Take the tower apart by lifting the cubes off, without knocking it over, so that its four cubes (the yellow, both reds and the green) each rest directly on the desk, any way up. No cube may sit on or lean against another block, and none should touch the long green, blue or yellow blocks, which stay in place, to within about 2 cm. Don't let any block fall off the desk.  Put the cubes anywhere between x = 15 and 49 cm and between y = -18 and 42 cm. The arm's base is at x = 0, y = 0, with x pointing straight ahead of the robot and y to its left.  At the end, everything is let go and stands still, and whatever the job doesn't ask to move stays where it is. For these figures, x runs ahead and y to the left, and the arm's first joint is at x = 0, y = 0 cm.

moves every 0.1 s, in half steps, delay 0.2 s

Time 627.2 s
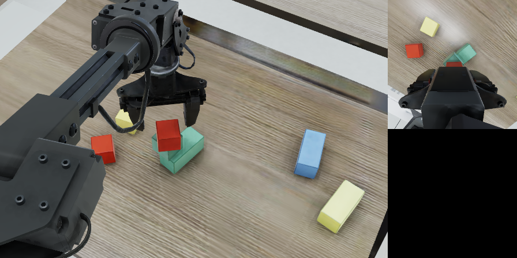C553 R490620343499600502401499487050

hold
R502510498
R502520498
R502530496
R502536496
R502532496
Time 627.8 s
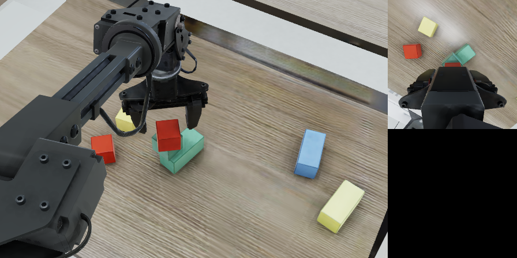C553 R491623343500600503401500487050

R500526498
R498514500498502500492
R498510498498502500492
R498504498498500500460
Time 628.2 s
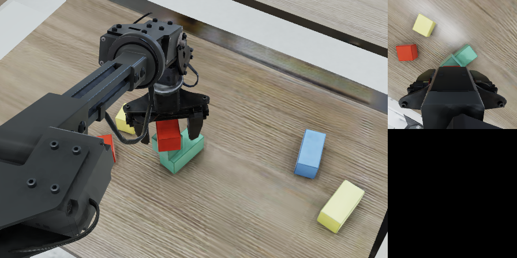C553 R491628343500600502401500487047

R498504500498500502460
R498502500498500502470
R500502500498500500472
R500504500498500500472
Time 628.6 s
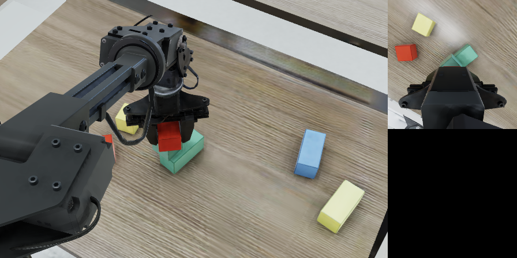C553 R491628343500600502401500487028

R500502500500500500472
R500488502
R500474502
R500464500
R502452504
R502468504
R501480506
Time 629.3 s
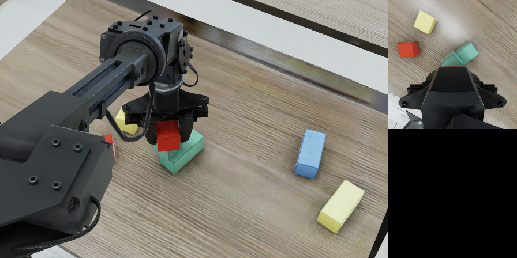C553 R491625342498600498401498487028

R502490502
R502490502
R502490502
R502490502
R500492502
R500494502
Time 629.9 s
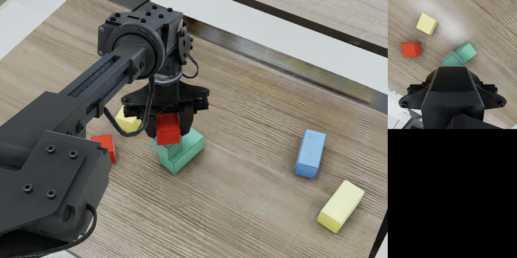C553 R491623343499600500401499487028

hold
hold
hold
hold
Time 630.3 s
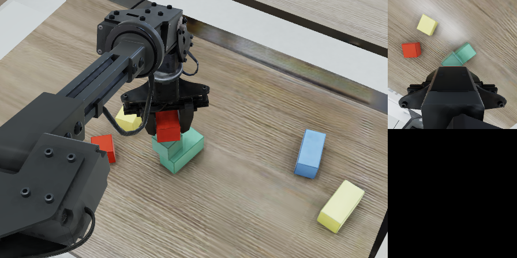C553 R491623343499600501401499487028

R479506488500496500490
R460510478500492500490
R447520467500488500490
R437532464500488500490
R441532464498492502490
R451544469498490500490
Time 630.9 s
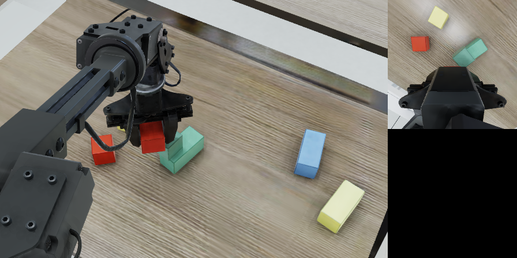C553 R483625337499600501402499482028

R462552476500490500490
R468550477498492500490
R477534484
R485532489498494500490
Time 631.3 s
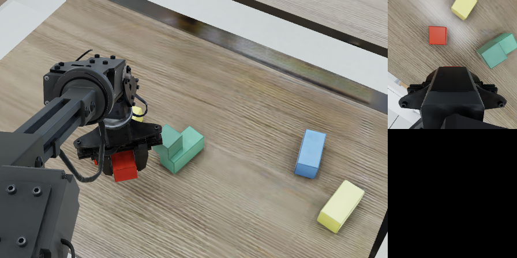C553 R476632333499600502403499478028

R489532493500492500490
R491534491498494502490
R491530491496494502490
R491524491496494500490
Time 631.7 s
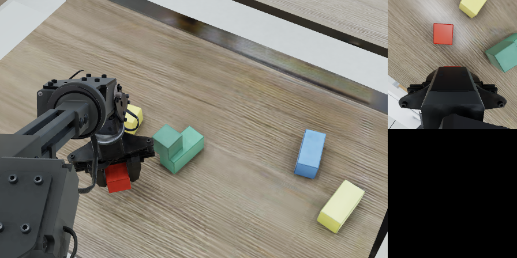C553 R474637332499600503403500477028

R493522491498492500490
R493524493498492500490
R495524493498492500490
R495520493498494502490
